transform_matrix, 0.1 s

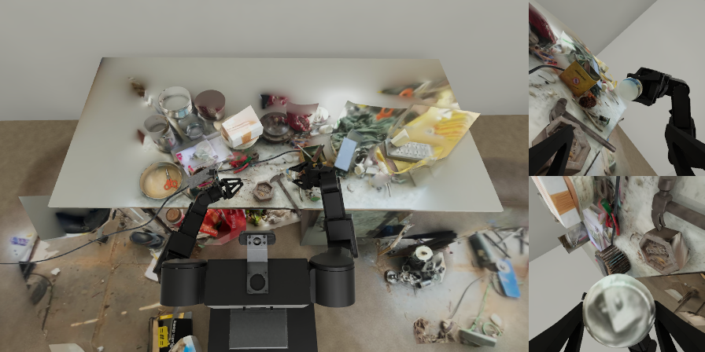R 479 -148 188, 34 79 -51, -58 -25 -78, 59. L 456 86 169, 40 -91 10, -62 -18 77, 83. Camera -106 -18 1293, 47 0 -88, -2 -100 0
right matrix: 0.739 -0.579 0.344 0.479 -0.561 -0.246 0.791 -0.148 -0.373 -0.777 -0.507 0.188; gripper: 0.059
left matrix: 0.680 -0.616 0.397 0.456 0.368 -0.181 -0.912 0.086 0.634 0.766 0.103 0.169; gripper: 0.083

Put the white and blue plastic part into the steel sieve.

right matrix: 0.747 -0.572 0.339 0.476 -0.507 -0.159 0.847 -0.111 -0.431 -0.804 -0.409 0.195; gripper: 0.018
left matrix: 0.667 -0.654 0.358 0.458 0.391 -0.102 -0.915 0.065 0.635 0.750 0.188 0.170; gripper: 0.088
